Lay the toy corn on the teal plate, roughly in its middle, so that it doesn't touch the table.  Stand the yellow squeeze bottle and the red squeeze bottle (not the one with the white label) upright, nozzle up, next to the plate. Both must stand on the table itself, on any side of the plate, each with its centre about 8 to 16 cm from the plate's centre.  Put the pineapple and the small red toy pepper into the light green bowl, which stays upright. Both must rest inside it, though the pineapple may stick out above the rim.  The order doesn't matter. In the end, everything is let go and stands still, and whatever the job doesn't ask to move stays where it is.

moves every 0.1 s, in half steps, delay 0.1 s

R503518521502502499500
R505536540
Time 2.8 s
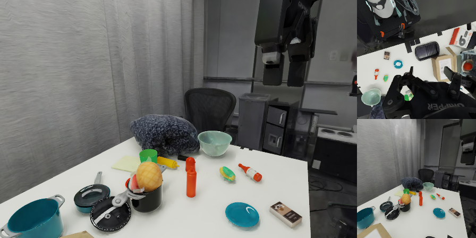C519 R538513318497599484428486432087e651444285

R509566575506506499495
R514592605509506500495
R520612624513508501493
R524622632513508501500
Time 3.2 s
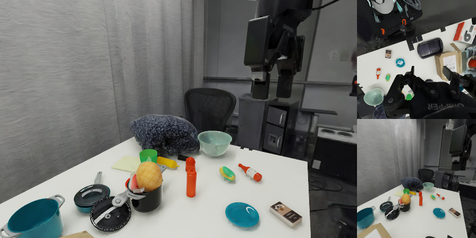C519 R538522330496599486425488435082e648443287

R526624631513508499495
R526624631513506499500
R526622631513506499495
R526620631513506501500
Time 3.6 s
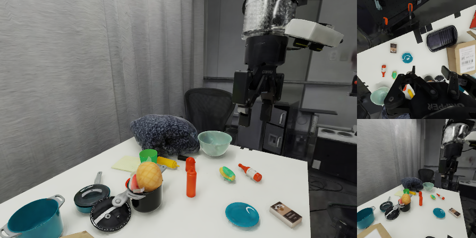C519 R540540350495600492421491439076e641442292

R525620629514506498494
R525620629514506498500
R522620628514506498493
R522620628513506499500
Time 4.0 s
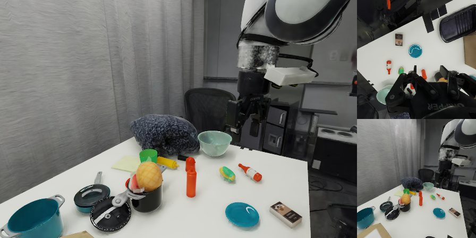C519 R543557369495600498418495443069e631443301

R523620630513506499495
R522618633513506499500
R517616637513506499494
R514616638512506497500
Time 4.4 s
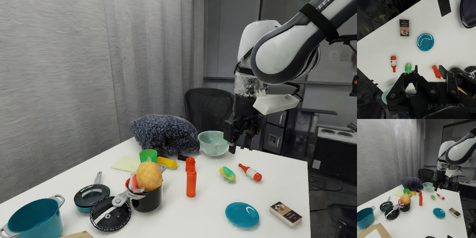C519 R547574387494600504415497447063e620447313

R513616637512506497494
R511616637512504497500
R508612617510502498500
R506608598510502498500
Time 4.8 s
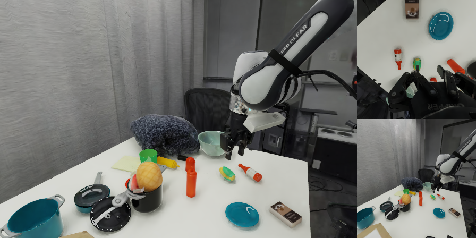C519 R549591406495599509413500451057e610454326

R501596565505500498500
R497584543
R495554524
R498528514
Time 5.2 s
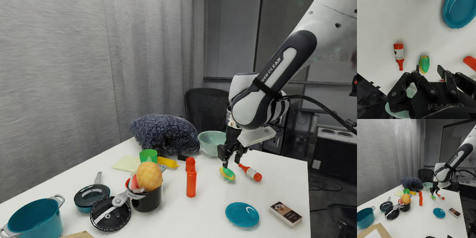C519 R549605413497599511412502453057e603462335

R500508509
R501498506
R503496503
R505498502
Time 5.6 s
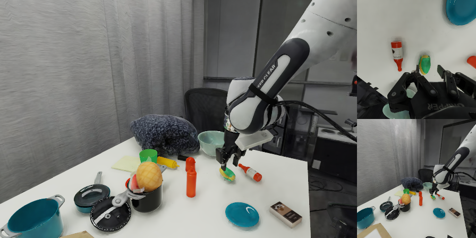C519 R548606415497599511412502452057e601464337

R506498499
R504498500
R504498498
R503498497
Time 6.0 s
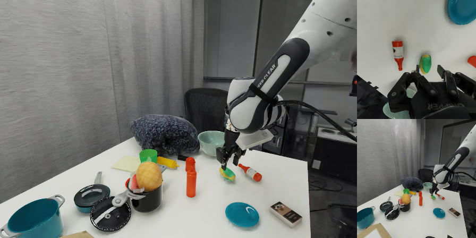C519 R549606415496599512412502452057e601464337

R502498495
R502500495
R502500495
R503498497
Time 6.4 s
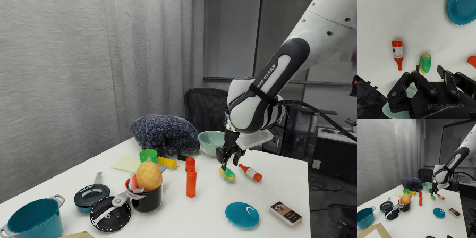C519 R549606415496599511413502451057e602464337

R503498497
R504498498
R504498498
R502496499
R502496499
R499496498
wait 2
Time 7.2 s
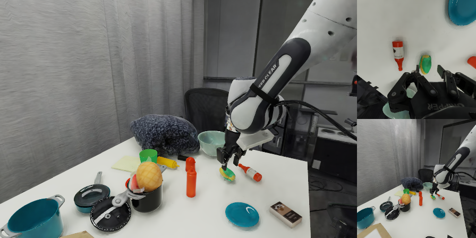C519 R549605415496599512413502451057e602464337

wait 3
R496520511
R490538522
R489558525
R486576528
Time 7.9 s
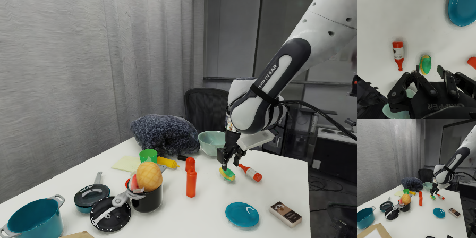C519 R549607415496599511413502451057e601465338

R487578525
R488572523
R487552521
R487534519
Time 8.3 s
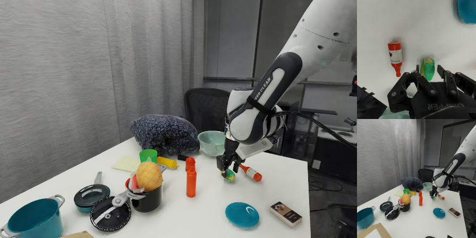C519 R550616415497599511413503451057e599469341

R487520519
R487514519
R488514518501500502460
R489514516501500502460
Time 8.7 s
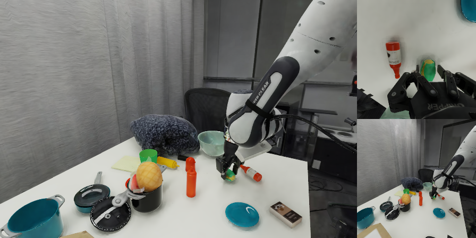C519 R549616416497599512413503451054e598471342

R490516513501500502460
R493514510500500500460
R495510504500500500463
R500510500500500500464
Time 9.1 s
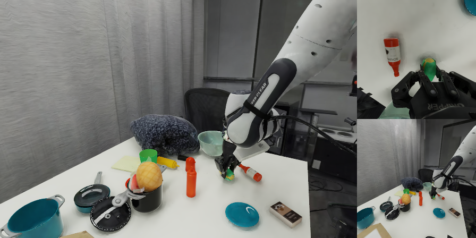C519 R548617418496599513413503451035e597472343

R502484490500500500465
R503458483499500498465
R503440477
R503420472
R509426470
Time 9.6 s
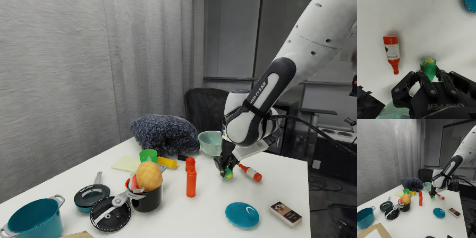C519 R546614419495599513413502451035e598471342

R514440467
R519458470
R522472471
R521476473
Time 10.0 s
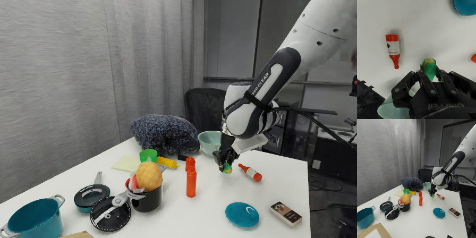C519 R546610418495599513413502451035e599468340

R519476474
R514474478
R509478485
R505484491
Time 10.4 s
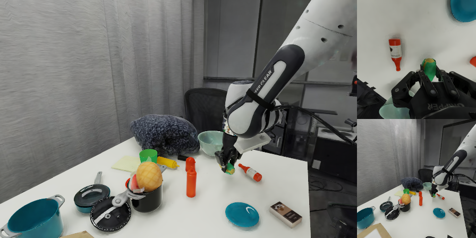C519 R548608415497599512413503451035e600466338

R504494498
hold
R500506504
R498508505
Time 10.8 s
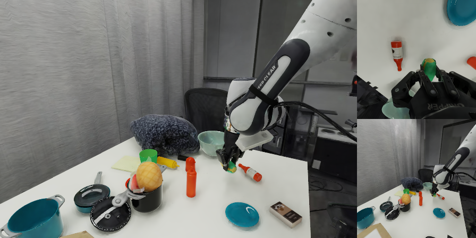C519 R548606414497599512413503452035e601464337

R496506506
R496506506
R496506506
R496506506
R496506506
R496506506
R494504507
R494502507
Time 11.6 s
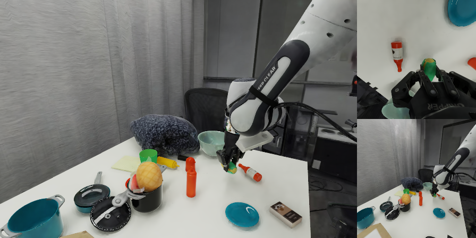C519 R549607414497599512413503451035e601465337

R494500507
R495500504
hold
hold
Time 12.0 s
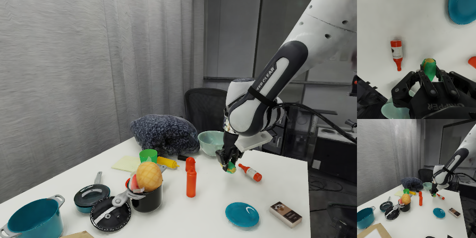C519 R548607415497599512413503451035e600465337

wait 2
R501500473499508503490
R501498447499516503490
R502498401501526502490
R502494361500536500490
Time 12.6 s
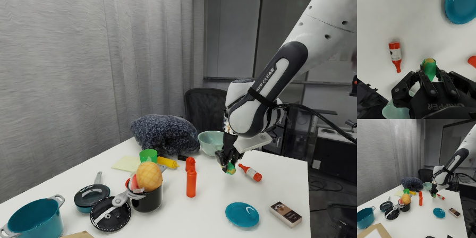C519 R547608411497599512410503457035e599464335

R508486330500542500490
R513478317501546502490
R518472319501546502490
R526472327501546502490
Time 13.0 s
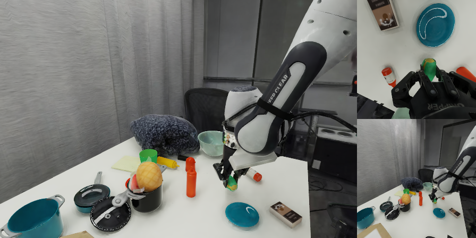C519 R544610388501599512402504478035e597460325

R526480357501540502490
R526490386502532504490
R524512430500522504490
R523532463499512503490
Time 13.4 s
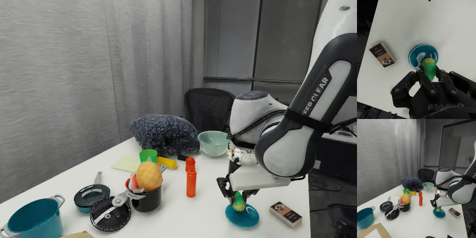C519 R545610369503599513400503495035e597457316

R520538487499506503490
R514540496
R509530496
R505516498
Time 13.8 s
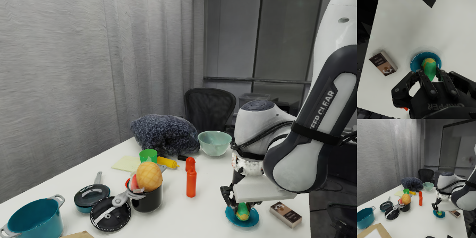C519 R547616367503599513400504496035e594458315

R504506498499504503523
R504506498499504503523
R504506498498504501523
R504504498498504501517
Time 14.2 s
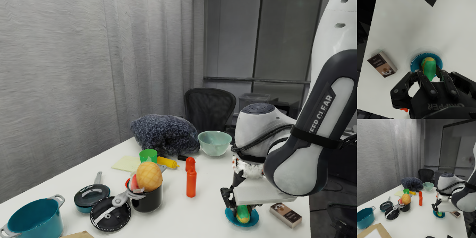C519 R547616367503599513400503497049e593459316

R504502498498504501508
R500498500
hold
hold
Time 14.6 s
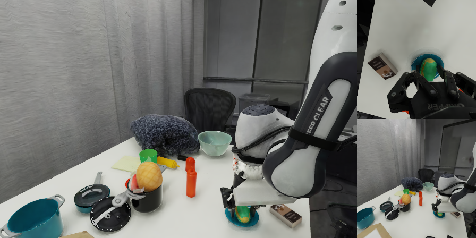C519 R548617367503599513400503499058e593459316

hold
hold
hold
hold
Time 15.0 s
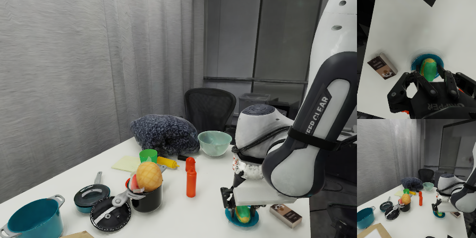C519 R548617367503599513400503499058e593459316

hold
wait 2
R499468498
R498442496
R483406505
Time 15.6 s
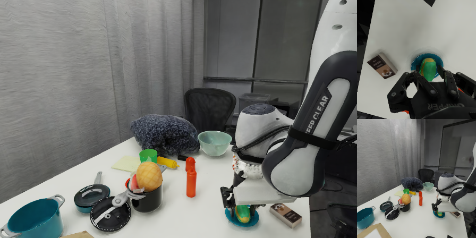C519 R547615368502599513400502499058e595458315

R471380513497498499500
R439378536
R412386559497496497500
R394400578497496497500
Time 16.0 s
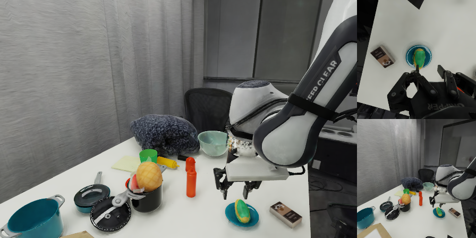C519 R538598372499599512400499498058e601453313

R384416589497496497500
R385432586496498495500
R387446585495498494500
R403480572495498494500
